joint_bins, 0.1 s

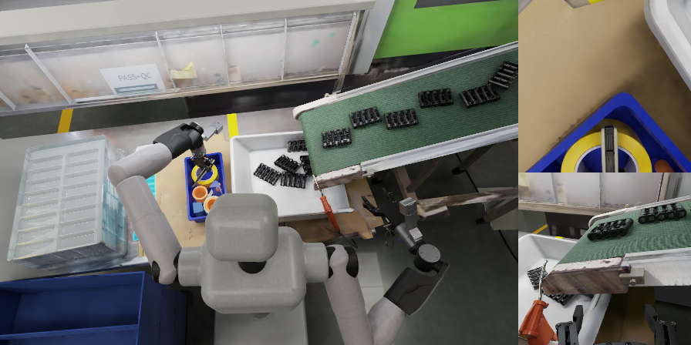R joints -48 16 71 -121 39 20 66, 263 -426 274, 90 36 -24, 37 -93 0, 70. L joints -101 29 131 -71 -115 61 1, 497 221 81, 0 0 -100, -52 -86 0, 17. Camera -179 -27 1287, 48 1 -88, -2 -100 -2

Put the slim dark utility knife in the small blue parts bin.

128 128 128 128 128 128 128 255 129 128 128 129 128 127 128 0
